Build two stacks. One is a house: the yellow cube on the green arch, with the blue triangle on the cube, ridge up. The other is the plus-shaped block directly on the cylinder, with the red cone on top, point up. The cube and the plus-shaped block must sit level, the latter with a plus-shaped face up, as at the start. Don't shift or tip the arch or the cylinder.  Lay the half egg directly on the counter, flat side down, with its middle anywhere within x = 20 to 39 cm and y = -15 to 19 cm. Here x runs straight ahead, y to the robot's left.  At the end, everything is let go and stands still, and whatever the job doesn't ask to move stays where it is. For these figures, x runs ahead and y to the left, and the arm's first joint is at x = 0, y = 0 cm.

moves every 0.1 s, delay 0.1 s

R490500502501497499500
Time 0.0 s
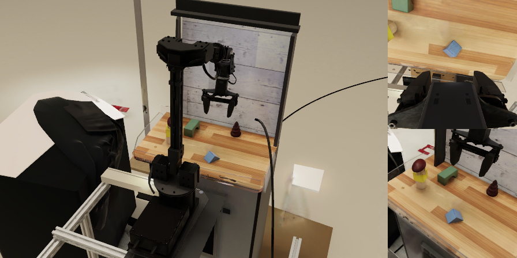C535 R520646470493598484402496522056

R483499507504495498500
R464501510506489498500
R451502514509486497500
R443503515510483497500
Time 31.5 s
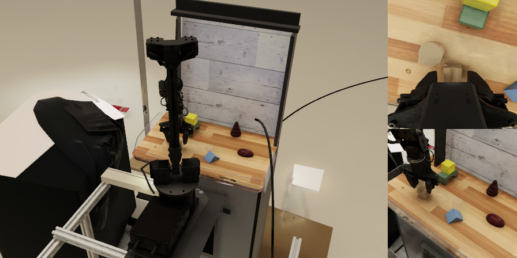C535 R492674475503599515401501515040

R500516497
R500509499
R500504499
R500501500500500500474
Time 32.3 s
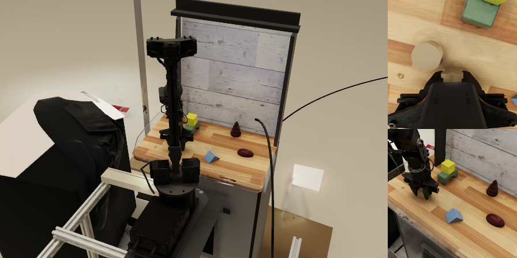C535 R492679474503599514401501514024

R500500500500500500490
R501488500
R501475500500501501490
R501465502496508501490
R500459506494514502490
R497471510488526506490
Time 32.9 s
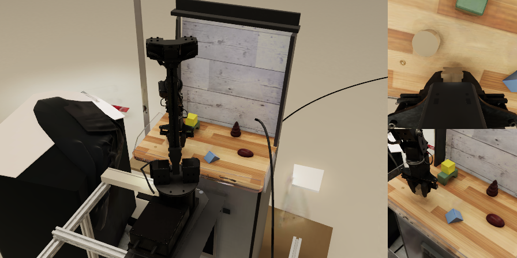C535 R492672471504600505402503518024

R495484510481536510490
R497491510478538514490
R498495509478538517490
R499495510481539519490
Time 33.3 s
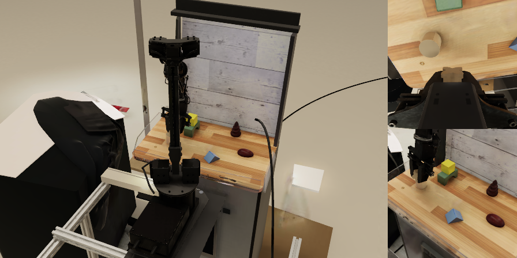C535 R490665474486597479420502561024

R499494511483540522490
R499495510486539525490
R500496511490539526490
R501496510493540527490
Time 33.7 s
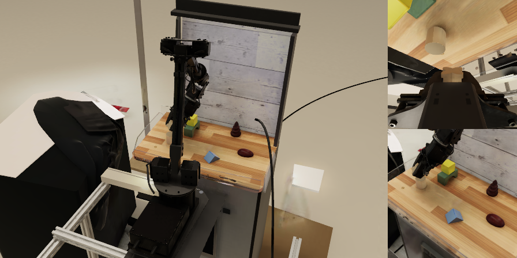C535 R487663478444579477463500593024

R501497509496540528490
R501499507500539528490
R501500508504538528490
R502502507506536525490
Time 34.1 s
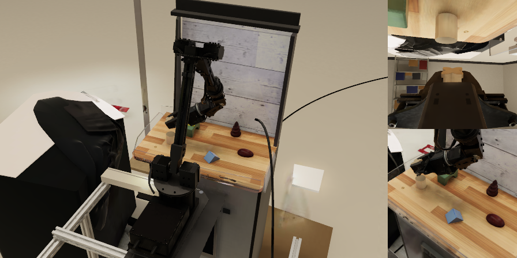C535 R485661482413547516517499598024

R503504507508534523490
R502508505507525517490
R502512502505517512490
R502512502503509506490
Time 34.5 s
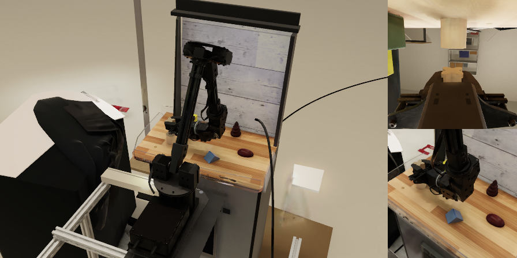C535 R486664485418519555556500583024

R501512500500504502490
R502507502
R502503502
R502500503
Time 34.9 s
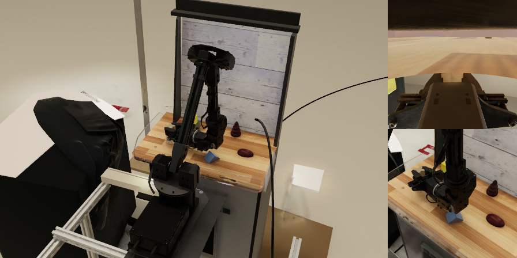C535 R486668484421517558560502580024

R502498504
R503498504
R502497504
R503497504
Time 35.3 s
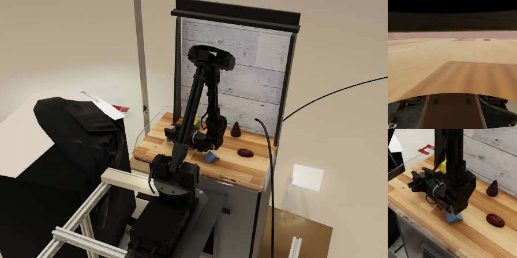C535 R486669484421517559560502580024

R502498502
hold
hold
R500501501
R500503500
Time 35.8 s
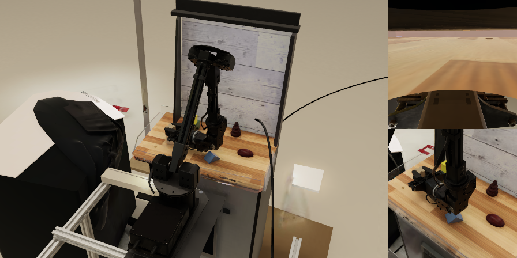C535 R486668484421516559560502580024

R500503500
R501503501
R500501501500500501523
R501501501500500500523
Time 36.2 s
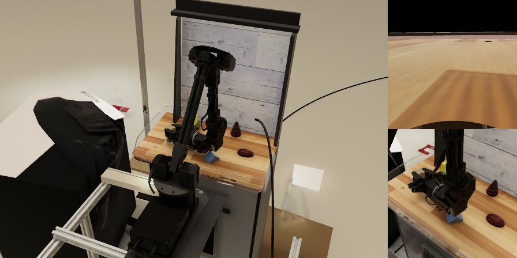C535 R486669484421516560561502580028

R501500501500500500515
hold
hold
hold
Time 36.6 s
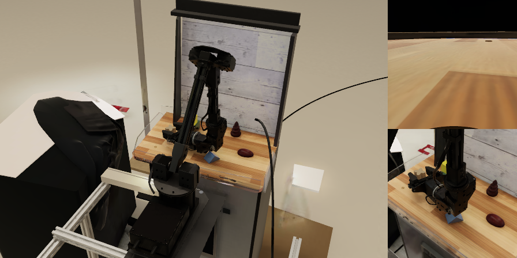C535 R486669484421515560561502580046

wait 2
R500490500
R499479500
R502468496497495496500
R505461492495491491500
R516476486491482480500
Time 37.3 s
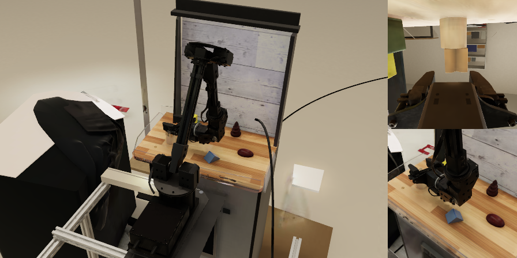C535 R486661485419519555557504582046

R525493481488473471500
R532501484491472466500
R531505484493472466500
R529508484496472465505
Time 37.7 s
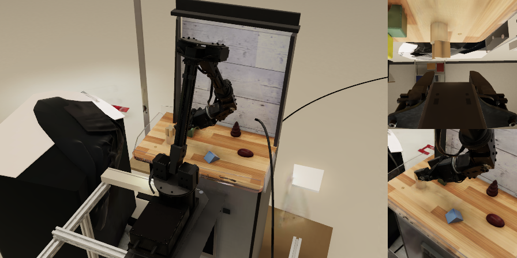C535 R495660475420558515522504598046

R528510484500471465505
R527511484503470465500
R526512485506470465500
R523512485509471469500
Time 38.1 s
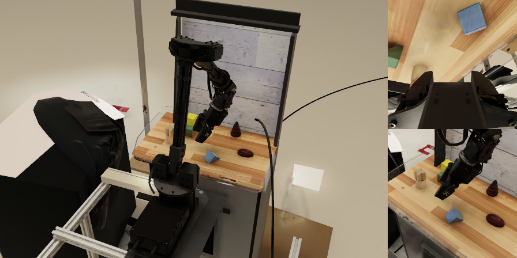C535 R509665469459591490482503598050

R519512484510472473500
R514511486508480480500
R509510489506485487500
R504512493503491493500
